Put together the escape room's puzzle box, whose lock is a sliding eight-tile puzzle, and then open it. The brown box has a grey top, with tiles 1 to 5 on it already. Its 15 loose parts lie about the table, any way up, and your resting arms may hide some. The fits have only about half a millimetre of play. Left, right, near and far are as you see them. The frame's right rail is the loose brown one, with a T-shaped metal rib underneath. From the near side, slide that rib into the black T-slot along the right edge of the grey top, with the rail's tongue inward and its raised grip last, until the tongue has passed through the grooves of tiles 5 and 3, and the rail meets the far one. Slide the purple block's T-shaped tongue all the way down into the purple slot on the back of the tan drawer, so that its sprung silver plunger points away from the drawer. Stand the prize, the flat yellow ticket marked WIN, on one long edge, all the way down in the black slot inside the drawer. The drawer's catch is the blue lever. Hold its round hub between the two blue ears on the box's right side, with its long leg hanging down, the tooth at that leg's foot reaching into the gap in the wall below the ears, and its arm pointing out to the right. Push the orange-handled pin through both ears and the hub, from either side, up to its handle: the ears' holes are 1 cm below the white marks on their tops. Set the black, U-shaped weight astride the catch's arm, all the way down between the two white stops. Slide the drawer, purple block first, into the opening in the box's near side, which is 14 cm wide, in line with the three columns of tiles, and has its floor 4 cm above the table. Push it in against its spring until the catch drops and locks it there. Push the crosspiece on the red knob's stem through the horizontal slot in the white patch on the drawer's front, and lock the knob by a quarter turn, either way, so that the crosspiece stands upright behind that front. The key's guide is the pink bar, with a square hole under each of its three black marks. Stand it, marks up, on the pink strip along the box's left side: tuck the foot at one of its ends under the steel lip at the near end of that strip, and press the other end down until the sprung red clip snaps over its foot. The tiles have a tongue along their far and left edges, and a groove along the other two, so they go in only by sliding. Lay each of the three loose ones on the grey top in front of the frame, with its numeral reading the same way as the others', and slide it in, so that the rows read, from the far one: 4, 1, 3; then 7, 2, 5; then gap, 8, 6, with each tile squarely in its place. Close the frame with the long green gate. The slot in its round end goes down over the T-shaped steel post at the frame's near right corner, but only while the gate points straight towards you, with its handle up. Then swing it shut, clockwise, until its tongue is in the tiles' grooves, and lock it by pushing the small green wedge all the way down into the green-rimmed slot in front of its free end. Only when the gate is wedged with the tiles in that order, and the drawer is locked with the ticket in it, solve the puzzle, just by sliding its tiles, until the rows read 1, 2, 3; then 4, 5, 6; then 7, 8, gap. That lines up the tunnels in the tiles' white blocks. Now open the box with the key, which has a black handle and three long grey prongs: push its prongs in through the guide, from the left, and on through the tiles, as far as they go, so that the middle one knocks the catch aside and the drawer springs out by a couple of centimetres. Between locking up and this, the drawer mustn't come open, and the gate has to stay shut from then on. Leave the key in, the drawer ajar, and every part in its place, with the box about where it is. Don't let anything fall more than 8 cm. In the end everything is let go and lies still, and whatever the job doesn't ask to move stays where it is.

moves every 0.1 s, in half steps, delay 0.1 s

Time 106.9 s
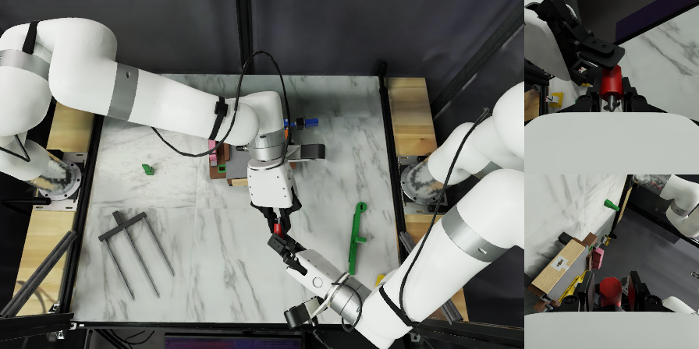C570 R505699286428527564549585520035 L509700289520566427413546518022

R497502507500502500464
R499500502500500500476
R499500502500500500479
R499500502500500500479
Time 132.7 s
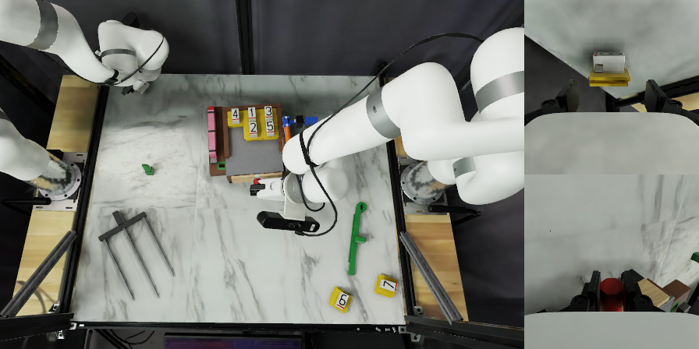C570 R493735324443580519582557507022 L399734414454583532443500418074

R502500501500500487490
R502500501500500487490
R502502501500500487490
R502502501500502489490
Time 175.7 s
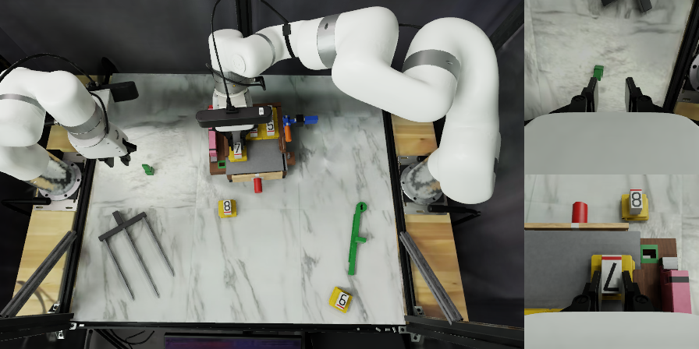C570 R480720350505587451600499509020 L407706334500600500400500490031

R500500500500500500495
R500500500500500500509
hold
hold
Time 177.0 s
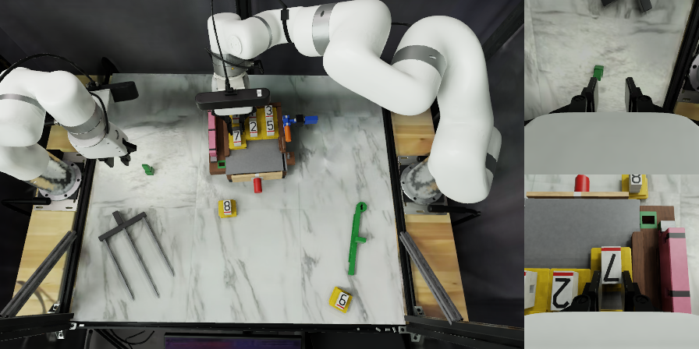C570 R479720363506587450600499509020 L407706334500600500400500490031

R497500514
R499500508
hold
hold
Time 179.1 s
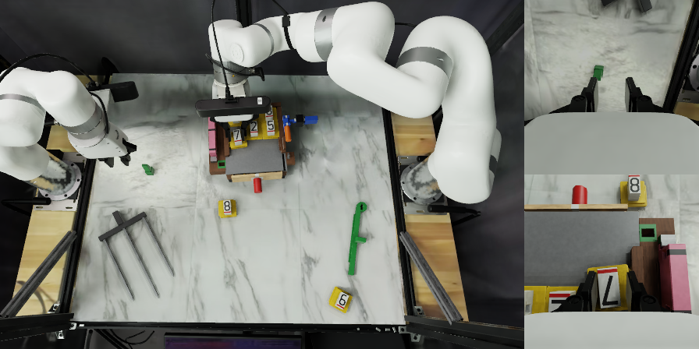C570 R480720357505587451600499508030 L407706334500600500400500490031

R500500500499500502495
R500500500499500502495
R500500500500500500495
R500500500500500500495
R500500500500500500495
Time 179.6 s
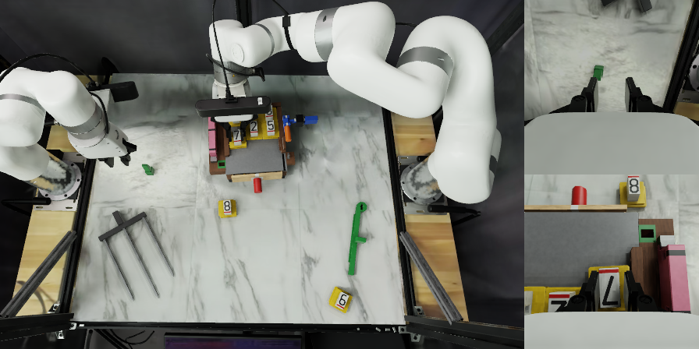C570 R480720357504587450600500508025 L407706334500600500400500490031

R500500500500500500495
R500500500500500500495
R500500500500500500495
R500500500500500500495
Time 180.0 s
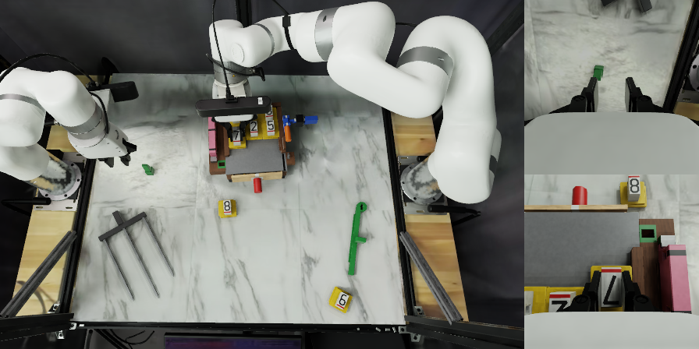C570 R480720357504587450600499508020 L407706334500600500400500490031

R500500500500500500509
hold
hold
hold
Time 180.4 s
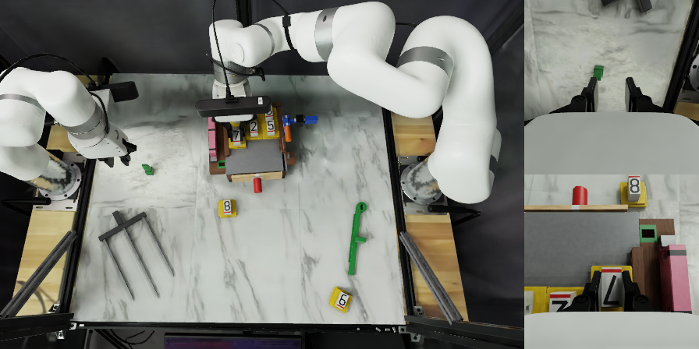C570 R480720357504587450600499508020 L407706334500600500400500490031

hold
R497500514
R497500526
R496500533
R497498531
R498500523
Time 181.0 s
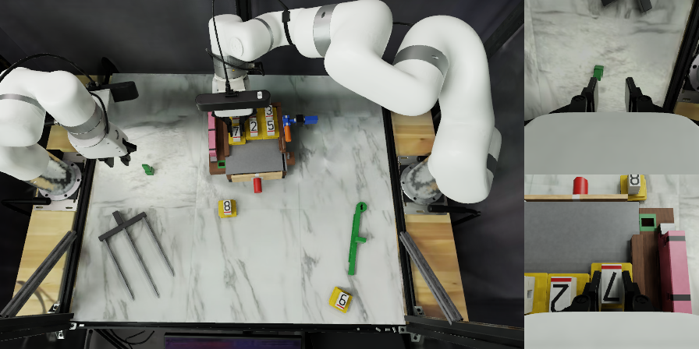C570 R479720362505587450600499508020 L407706334500600500400500490031

R496500516
R500500506
R498500506
hold
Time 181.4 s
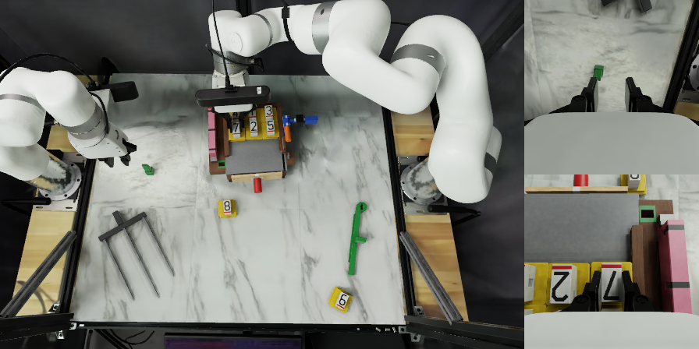C570 R479720364505587450600499508020 L407706334500600500400500490031

hold
R499500502500500500514
R499500502500500500510
R499500502500500500506
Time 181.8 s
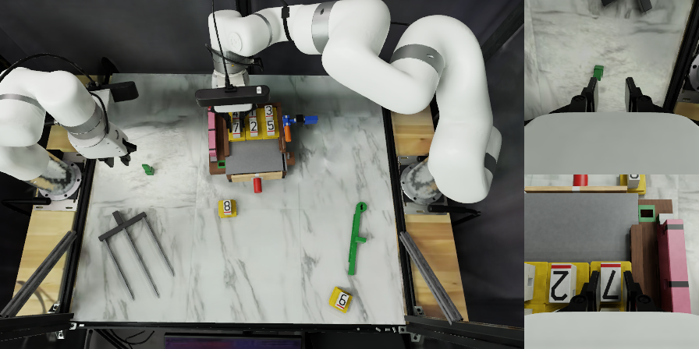C570 R479720364505587450600499508023 L407706334500600500400500490031

hold
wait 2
R501500492
R502500484
R501498485
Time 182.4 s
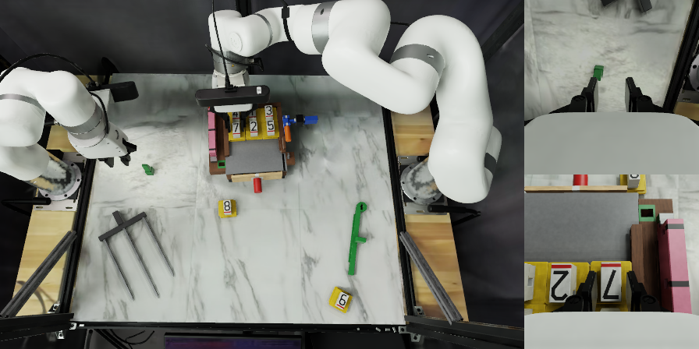C570 R479720364505587450600499508030 L407706334500600500400500490031

R500498494
hold
hold
R499500497500500500495
R501500498500500500495
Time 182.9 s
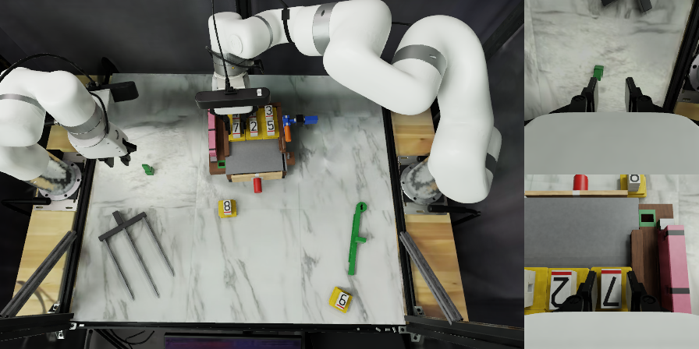C570 R479720363505587450600499508030 L407706334500600500400500490031

R500500500500500500495
R500500500500500500495
R500500500500500500495
R500500500500500500495
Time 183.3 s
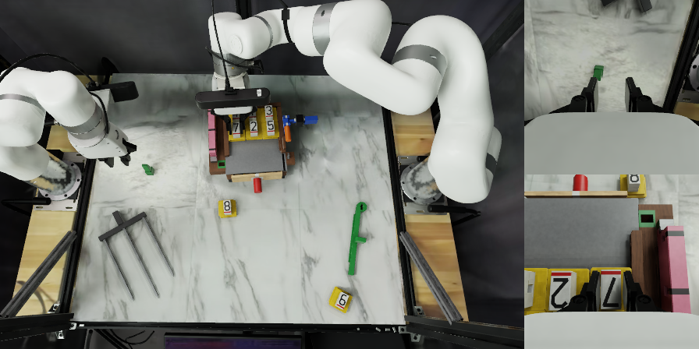C570 R479720362505587450600499508023 L407706334500600500400500490031

R500500500500500500495
R500500500500500500495
R500500500500500500495
R500500500500500500495
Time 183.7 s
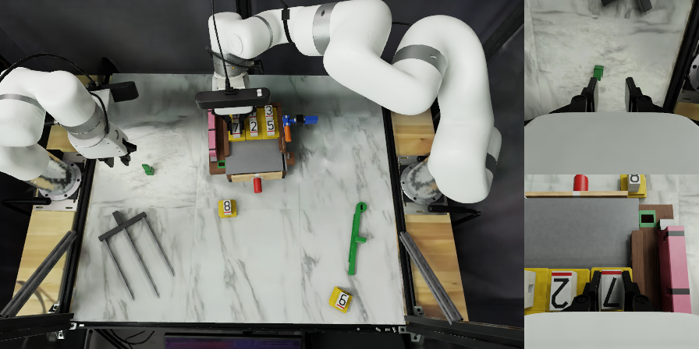C570 R479720362505587450600499508020 L407706334500600500400500490031

R500500500500500500509
hold
hold
hold
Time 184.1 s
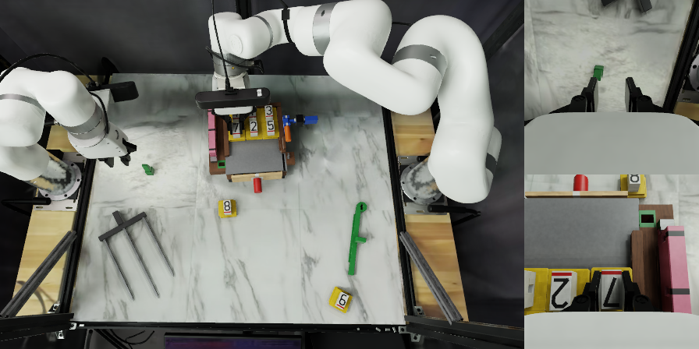C570 R479720362505587450600499508020 L407706334500600500400500490031

R500500506
R500500513
R498500512
R499500508
hold
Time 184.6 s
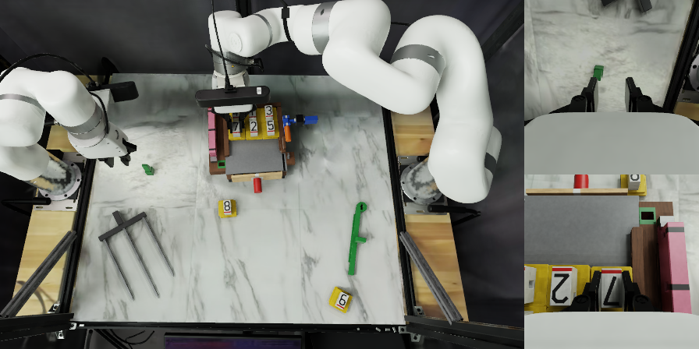C570 R479720363505586450600499508020 L407706334500600500400500490031

hold
R499500502500500500514
R500498500500500500512
R500496500500500500508
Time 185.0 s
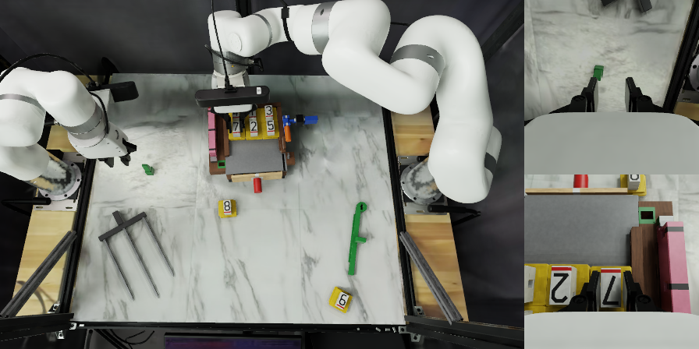C570 R479720364505586450600499508023 L407706334500600500400500490031

R501494503
R501486509
R499476515
R495468492502500494500
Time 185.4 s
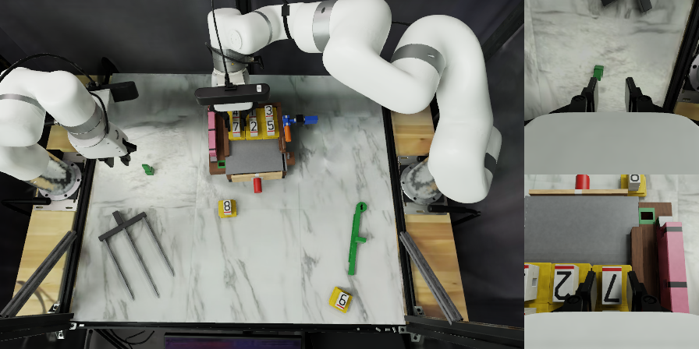C570 R479719364505586450600499508031 L407706334500600500400500490031

R493464467504502489500
R494476419509502482512
R499488389514502475512
R508496369514500473509
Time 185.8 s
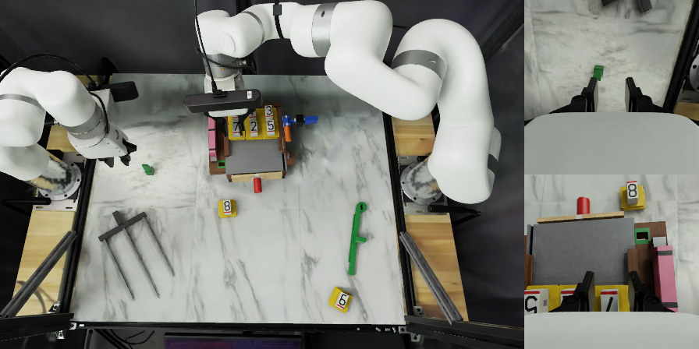C570 R479713354514588454599487505038 L407706334500600500400500490031

R511498374517502477500
R520502373519502477500
R526506373521502478500
R534512376525504479500
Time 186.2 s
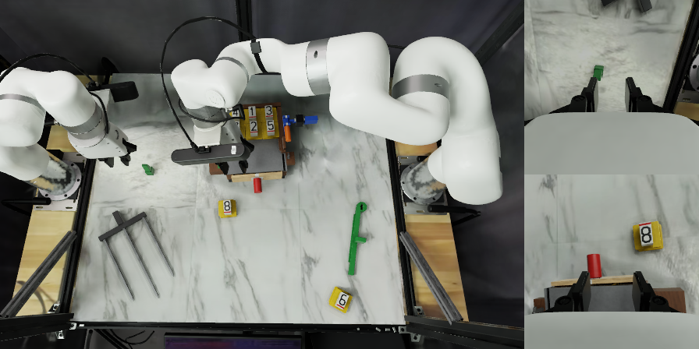C570 R481713331527589464596471499043 L407706334500600500400500490031

R537514377526504482500
R544516382527504485500
R548520383526502486500
R555520386528502489500
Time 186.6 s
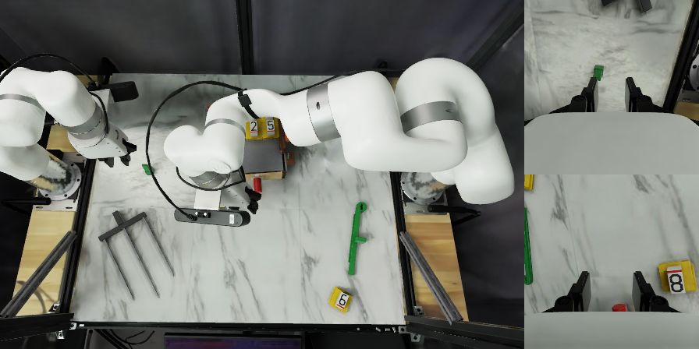C570 R489716303539590482590458486043 L407706334500600500400500490031

R561522388531504492500
R568522391531504497500
R573520397533502497500
R578520401532502501500
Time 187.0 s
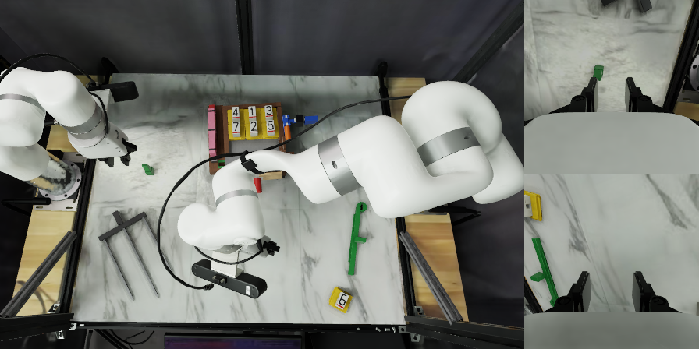C570 R502721280543590502587459471043 L407706334500600500400500490031

R581520402530502505500
R589518409531502507500
R590518412533502510500
R597518419531502514500
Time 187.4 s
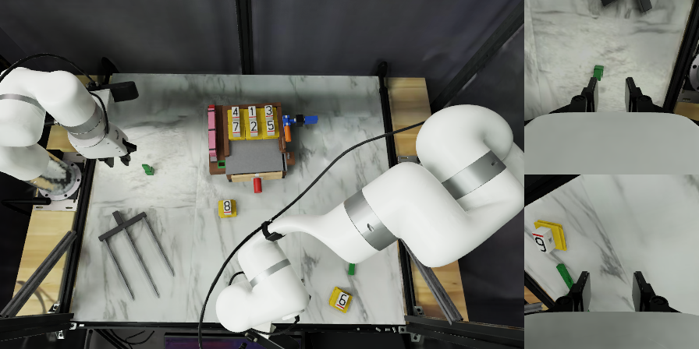C570 R519725260539589522587472459043 L407706334500600500400500490031

R600518422530502518500
R592514436523500517500
R583514448520500516500
R562516470515500512500
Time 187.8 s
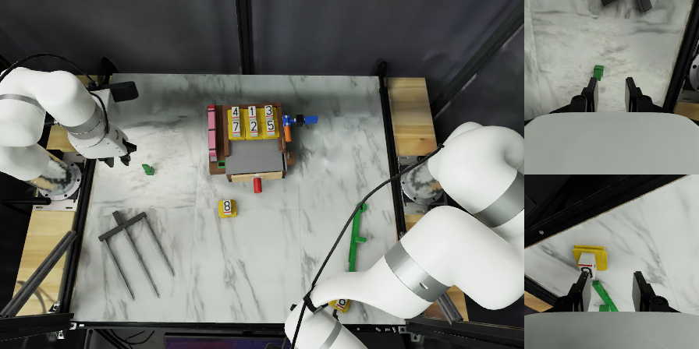C570 R536728246530588537588490453043 L407706334500600500400500490031

R545518483510498508500
R523520500505500504500
R512520507
R505510510
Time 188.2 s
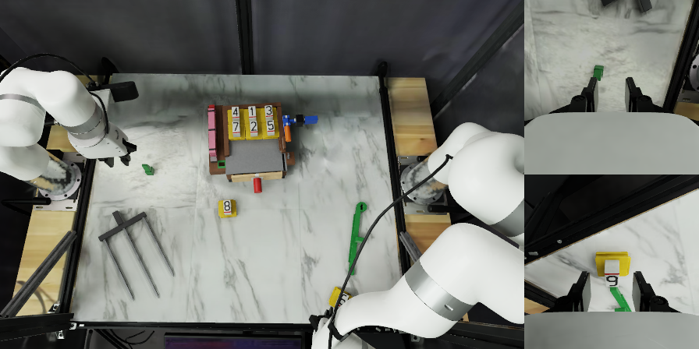C570 R546731242524587544588500453043 L407706334500600500400500490031

R500502504
hold
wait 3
R504516508
R507532515
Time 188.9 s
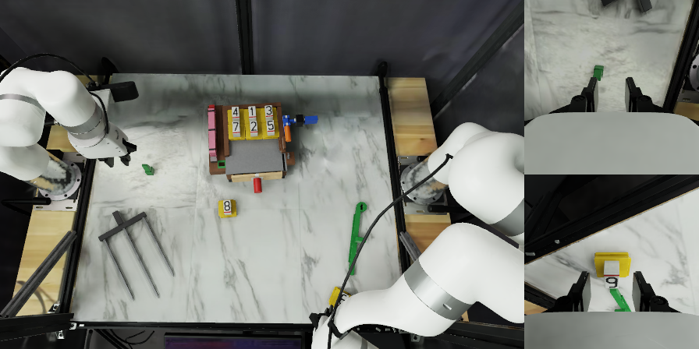C570 R546733243524587544588500453043 L407706334500600500400500490031

R513538522
R513538522
R510528519
R508520514
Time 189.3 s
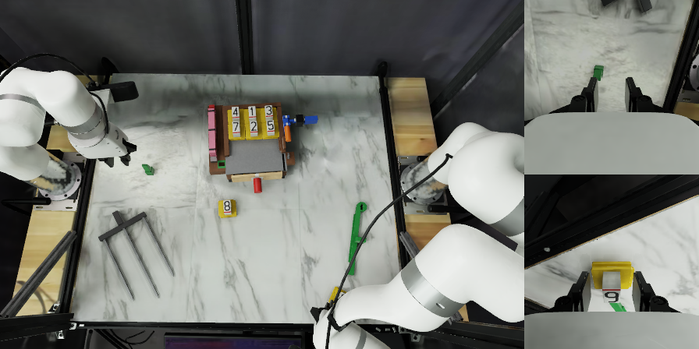C570 R548740246524587544588499453043 L407706334500600500400500490031

R504510506500500500460
R501506503500500500460
R499502502500500500468
R499500502500500500481
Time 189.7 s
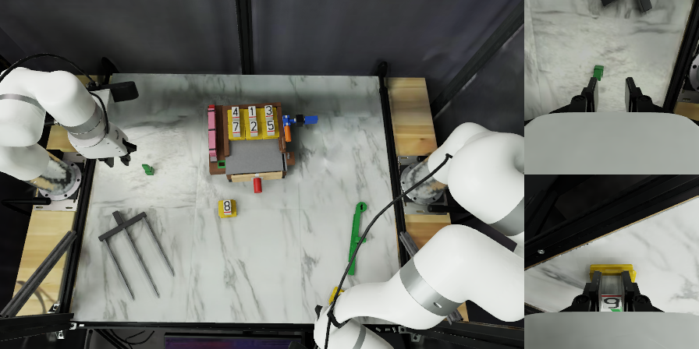C570 R549742248524587544588499453019 L407706334500600500400500490031

R500500500500500500481
R500502500500500500481
hold
R500484500
R500466500
R487452519499496502490
R477450538497492501490
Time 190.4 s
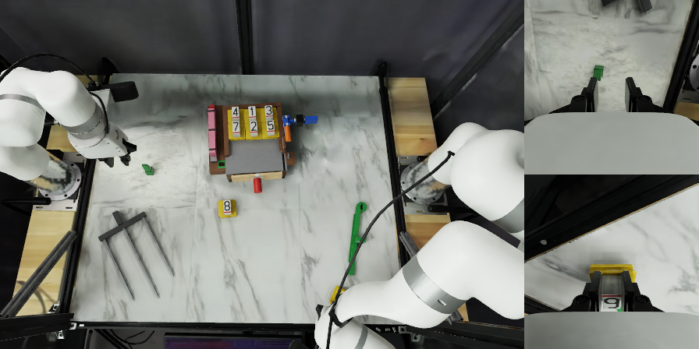C570 R548738249524586544589500454020 L407706334500600500400500490031

R461458575498488499490
R449466603500482500490
R445470614502482501490
R445472612500482500490
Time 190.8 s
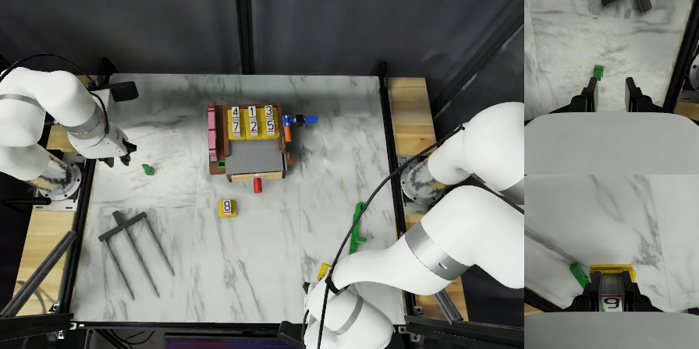C570 R539730265518587546594499465020 L407706334500600500400500490031

R447472615500484500490
R448472615499484502490
R448472615499482502490
R450472616500482500490
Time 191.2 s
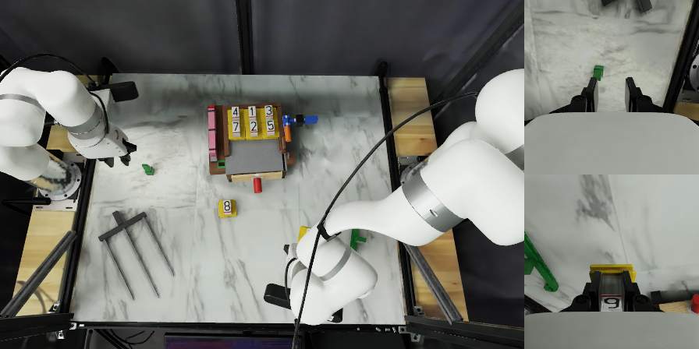C570 R526724289510587548598500479020 L407706334500600500400500490031

R450472616500482500490
R450470616500482500490
R452470617500484500490
R452472617502484501490
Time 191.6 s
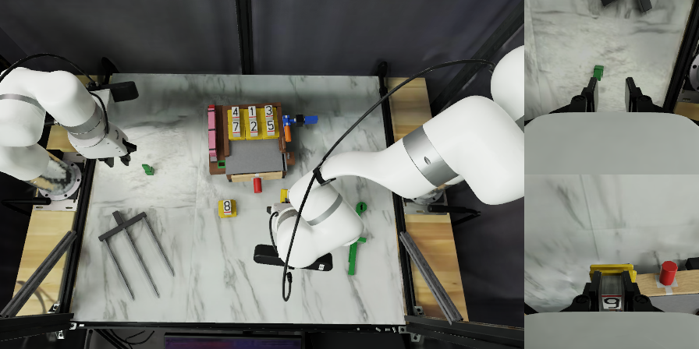C570 R515718313503587549600499495020 L407706334500600500400500490031

R460476602502484501490
R465480587500488500490
R476500557499492502490
R485516535
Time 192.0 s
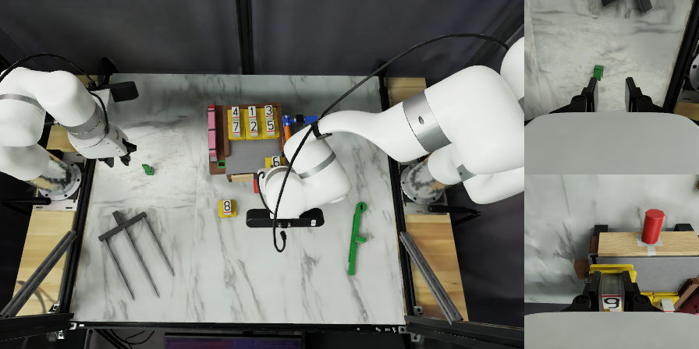C570 R507714332498587550600499506020 L407706334500600500400500490031

R498524516
R500522504
R502514501
R502510501
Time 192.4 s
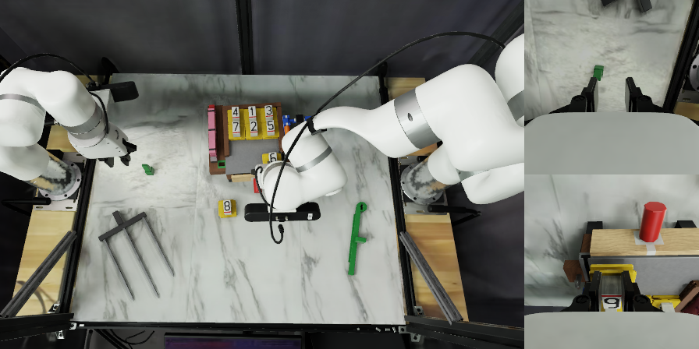C570 R505718336496587550600500507020 L407706334500600500400500490031

R500506500
R500506500
hold
hold
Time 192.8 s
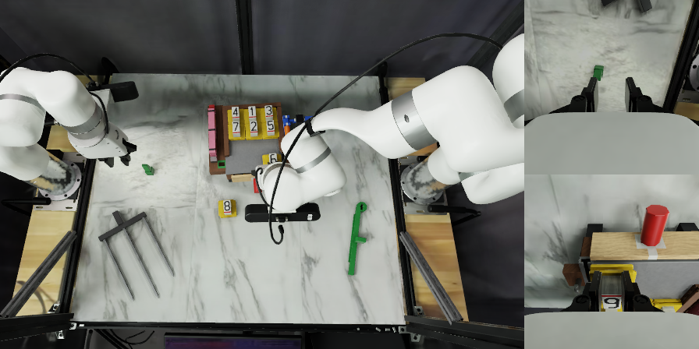C570 R506719336496587550600500507020 L407706334500600500400500490031

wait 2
R497506501500500500509
R497510501
R500510500
R500508500
